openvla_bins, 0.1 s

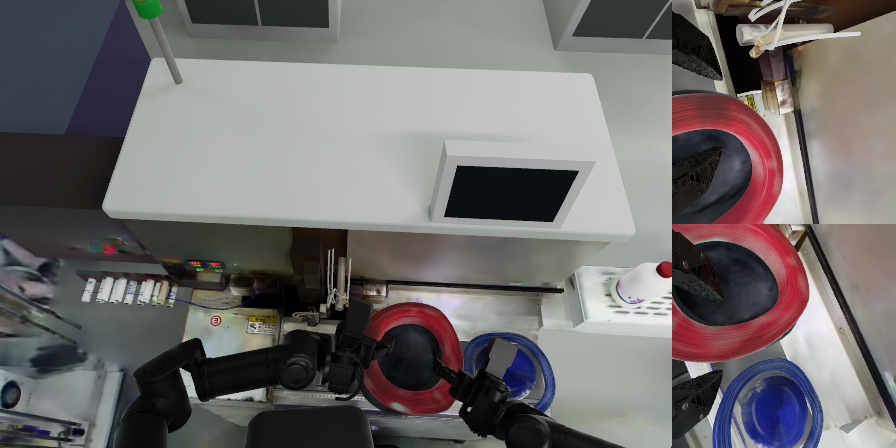R 287 353 1099, 3 6 100, 89 45 -5, 77. L 87 263 1162, 30 -10 95, 93 24 -27, 76. Camera 1342, -1 -47 -88

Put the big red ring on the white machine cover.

127 128 127 128 129 130 205 129 127 129 128 128 128 205
